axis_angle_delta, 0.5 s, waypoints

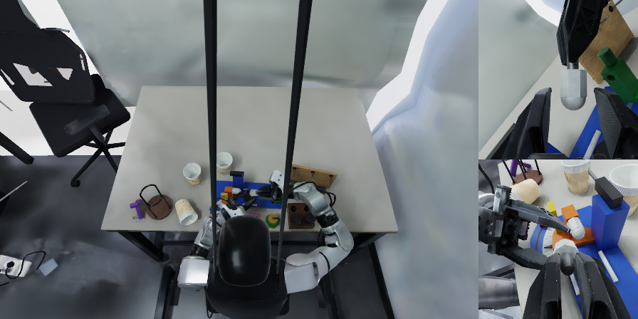R 294 -47 150, 21 87 -45, 94 -31 -16, 10. L 288 -14 129, 64 -77 3, -57 -50 -66, 35. Camera -117 3 1061, 51 3 -86, 3 -100 -2

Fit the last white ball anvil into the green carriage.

right position: 0.0 0.0 0.0; gripper: 0.0
left position: 1.1 -1.1 -0.2; rotation: 0.84 0.46 0.28 0.6; gripper: 3.6
